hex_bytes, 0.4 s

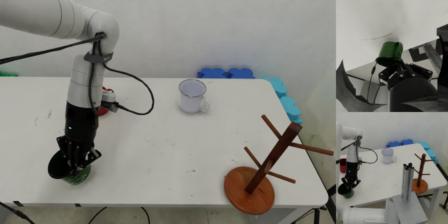R -248 532 279, -26 87 -42, 89 4 -46, 9. Camera 637, 1 73 69, 100 -1 0

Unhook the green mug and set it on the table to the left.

83A3C898F9CC648779FFF
